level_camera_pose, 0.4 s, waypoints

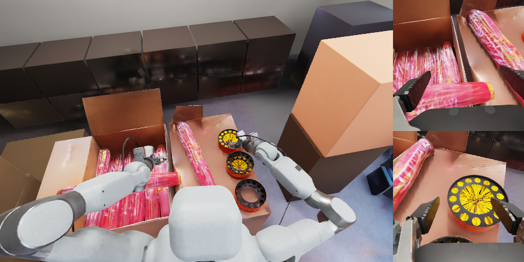R 185 950 758, -38 59 72, 87 -5 50, 81. L -238 855 573, 2 72 70, 100 -7 4, 100. Camera 1839, -3 75 66, 100 3 0
R546737440462559572587495550081 L441714393502572570600493504100

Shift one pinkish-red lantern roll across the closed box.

R556743465463585538571499571072 L470728402498581559596485524100
